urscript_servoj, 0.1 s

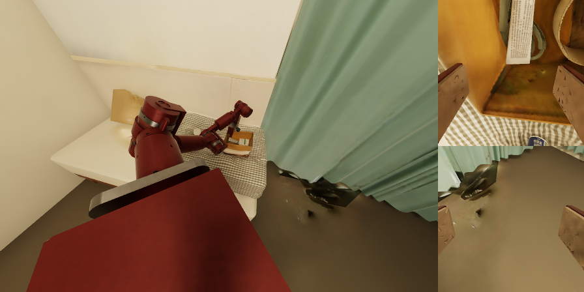R joints 118 -77 -87 -77 18 54 -10, 603 -392 155, 80 2 -60, 3 -100 0, 74. L joints 36 71 -87 -48 -3 97 65, 487 683 140, 7 19 -98, -79 -59 -17, 61. Base. Head 63 45. Camera 39 67 794, 32 60 -73, 89 -45 2
servoj([2.0666, -1.3414, -1.5155, -1.3399, 0.3204, 0.9377, -0.1659]) # right
rq_move(0) # right
servoj([0.6239, 1.2439, -1.5243, -0.8454, -0.0548, 1.7009, 1.1314]) # left
rq_move(46) # left
set_base([0.000, 0.000, 0.0000])
set_head([1.0999, 0.7838])

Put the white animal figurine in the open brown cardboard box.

servoj([0.6172, 1.2412, -1.5242, -0.8621, -0.0557, 1.7193, 1.1330]) # left
rq_move(0) # left
set_base([0.000, 0.000, -0.0003])
